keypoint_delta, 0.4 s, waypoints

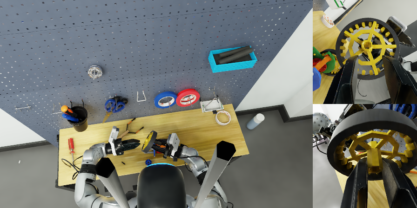R -13 915 257, -95 -1 32, 30 27 91, 16. L -72 904 255, 98 0 22, 13 -81 -57, 29. Camera 1128, 1 90 43, 100 -1 0

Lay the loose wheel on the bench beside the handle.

R498503503502498502490488474 L500500500500496498499504503
